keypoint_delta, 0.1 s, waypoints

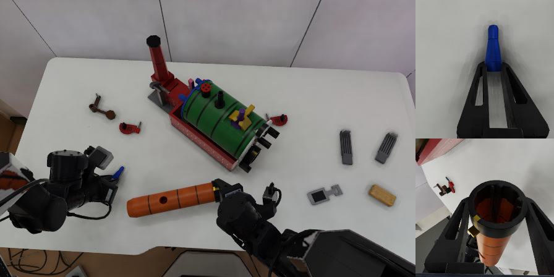R 31 656 136, -37 67 64, 16 72 -67, 54. L -258 713 181, 24 86 46, 89 0 -46, 16. Camera 729, 0 92 39, 100 0 0

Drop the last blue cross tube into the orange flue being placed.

R500499501507531471494471527 L500500500487500507515500493
